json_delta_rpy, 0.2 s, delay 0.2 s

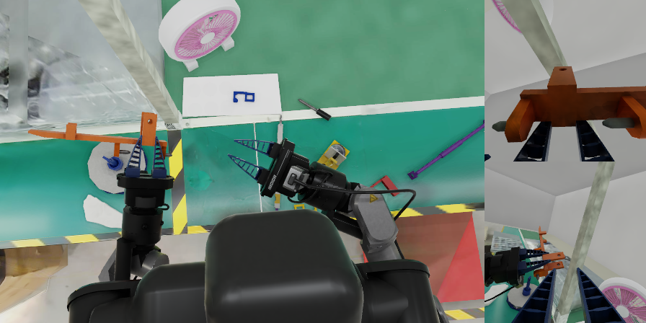R 293 1 330, 44 89 15, 84 -46 28, 28. L 338 191 277, 94 -19 30, 8 93 35, 28. Camera 129 3 1147, 17 -1 -99, -8 -100 0

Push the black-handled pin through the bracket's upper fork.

{"left": {"position": {"x": 7.1, "y": 7.4, "z": -3.6}, "rotation": {"roll": -22.4, "pitch": 4.5, "yaw": -2.9}, "grip": 0.00}}
